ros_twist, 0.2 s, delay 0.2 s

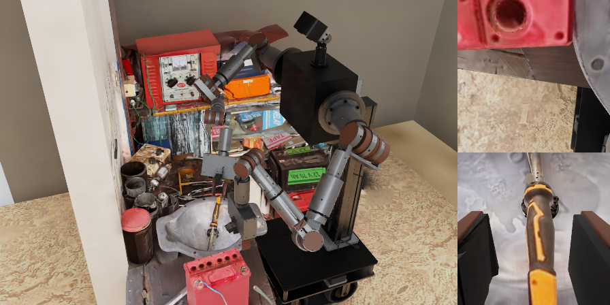R 442 181 238, 29 43 -86, 84 -55 1, 30. L 454 452 259, 0 1 -100, 0 -100 -1, 72. Camera 871 1475 1358, -28 -78 -56, -94 34 0

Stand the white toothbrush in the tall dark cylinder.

right_twist: {linear: {x: -0.002, y: -0.006, z: 0.002}, angular: {x: 0.00, y: -0.02, z: 0.00}}
right_gripper: {position: 0.030}
left_twist: {linear: {x: 0.000, y: 0.000, z: 0.000}, angular: {x: 0.00, y: 0.00, z: 0.00}}
left_gripper: {position: 0.072}
